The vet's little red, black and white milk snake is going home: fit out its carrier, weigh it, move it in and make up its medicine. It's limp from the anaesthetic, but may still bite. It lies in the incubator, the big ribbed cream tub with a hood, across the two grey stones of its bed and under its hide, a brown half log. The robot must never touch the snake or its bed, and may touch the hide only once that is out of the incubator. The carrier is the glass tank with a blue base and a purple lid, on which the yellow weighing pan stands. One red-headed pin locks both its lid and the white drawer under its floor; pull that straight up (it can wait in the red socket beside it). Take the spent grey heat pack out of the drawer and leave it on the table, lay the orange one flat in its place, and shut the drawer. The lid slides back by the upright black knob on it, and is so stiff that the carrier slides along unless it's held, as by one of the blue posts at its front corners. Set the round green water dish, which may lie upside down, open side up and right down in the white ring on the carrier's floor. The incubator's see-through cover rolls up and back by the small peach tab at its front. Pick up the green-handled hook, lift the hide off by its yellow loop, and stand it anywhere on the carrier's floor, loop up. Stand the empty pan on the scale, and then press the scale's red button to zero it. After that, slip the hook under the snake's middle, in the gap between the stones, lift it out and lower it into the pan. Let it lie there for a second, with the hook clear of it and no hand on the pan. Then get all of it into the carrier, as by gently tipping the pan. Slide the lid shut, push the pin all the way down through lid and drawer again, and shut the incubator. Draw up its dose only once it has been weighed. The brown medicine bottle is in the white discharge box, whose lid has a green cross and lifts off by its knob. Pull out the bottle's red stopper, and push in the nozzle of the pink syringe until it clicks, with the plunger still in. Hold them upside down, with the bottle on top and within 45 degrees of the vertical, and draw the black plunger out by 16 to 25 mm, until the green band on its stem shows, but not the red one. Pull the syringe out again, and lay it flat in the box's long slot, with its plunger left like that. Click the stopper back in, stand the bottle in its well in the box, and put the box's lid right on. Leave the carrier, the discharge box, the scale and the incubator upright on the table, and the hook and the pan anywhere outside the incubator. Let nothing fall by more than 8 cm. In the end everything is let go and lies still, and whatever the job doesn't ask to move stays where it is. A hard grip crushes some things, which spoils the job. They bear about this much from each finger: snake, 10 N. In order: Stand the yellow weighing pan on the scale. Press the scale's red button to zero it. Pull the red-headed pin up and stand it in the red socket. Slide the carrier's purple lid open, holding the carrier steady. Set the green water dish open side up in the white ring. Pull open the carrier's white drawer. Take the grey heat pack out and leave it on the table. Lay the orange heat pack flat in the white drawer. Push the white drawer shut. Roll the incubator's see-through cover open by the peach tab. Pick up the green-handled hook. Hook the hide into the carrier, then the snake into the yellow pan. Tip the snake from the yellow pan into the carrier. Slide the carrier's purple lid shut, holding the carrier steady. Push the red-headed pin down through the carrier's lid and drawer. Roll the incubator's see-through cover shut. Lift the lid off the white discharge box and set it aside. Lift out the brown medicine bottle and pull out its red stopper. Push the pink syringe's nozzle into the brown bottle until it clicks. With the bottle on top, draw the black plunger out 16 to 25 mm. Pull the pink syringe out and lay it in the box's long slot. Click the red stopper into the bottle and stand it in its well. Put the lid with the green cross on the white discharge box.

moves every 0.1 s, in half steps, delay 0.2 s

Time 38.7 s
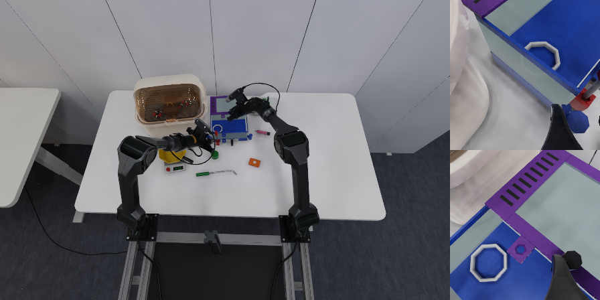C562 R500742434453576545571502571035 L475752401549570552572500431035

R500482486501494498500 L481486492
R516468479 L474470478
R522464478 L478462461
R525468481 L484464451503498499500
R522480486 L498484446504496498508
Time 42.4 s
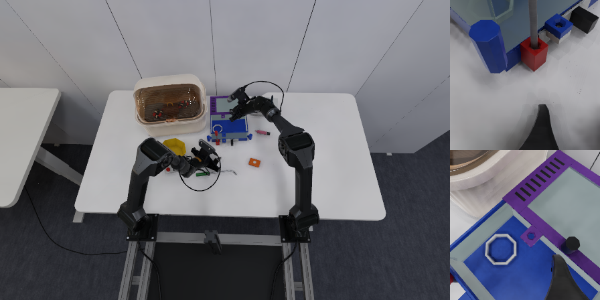C562 R502735429452576544568500573035 L480766384549565559577500436056

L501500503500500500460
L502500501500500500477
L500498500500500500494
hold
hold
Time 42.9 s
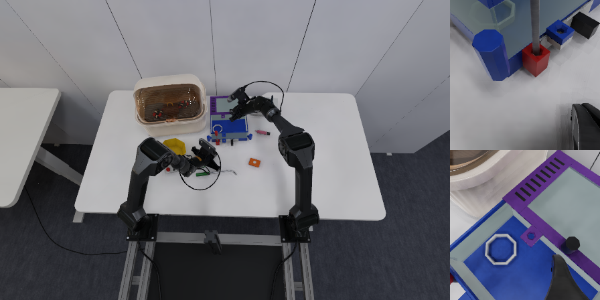C562 R502735429452576544568500573035 L480765385549564559577501436000

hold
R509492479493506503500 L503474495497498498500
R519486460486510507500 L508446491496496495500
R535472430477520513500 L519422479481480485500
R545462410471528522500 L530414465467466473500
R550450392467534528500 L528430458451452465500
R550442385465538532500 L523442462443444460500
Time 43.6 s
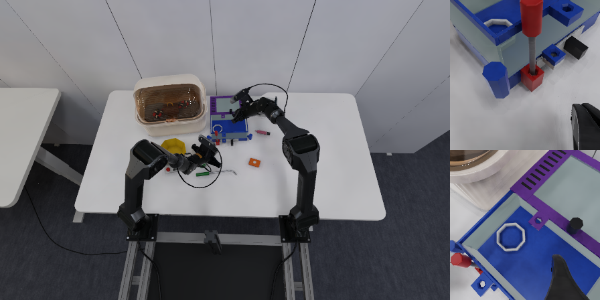C562 R506732421452578541572508569035 L482756385549563560580495440000

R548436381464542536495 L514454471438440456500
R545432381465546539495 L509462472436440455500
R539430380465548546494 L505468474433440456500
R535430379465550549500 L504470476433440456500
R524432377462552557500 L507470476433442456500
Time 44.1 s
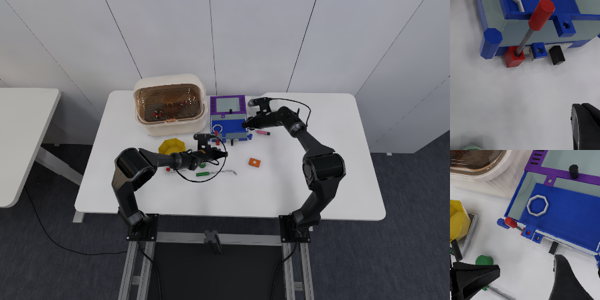C562 R517718397445575538582539542031 L486745379545572553588456484000

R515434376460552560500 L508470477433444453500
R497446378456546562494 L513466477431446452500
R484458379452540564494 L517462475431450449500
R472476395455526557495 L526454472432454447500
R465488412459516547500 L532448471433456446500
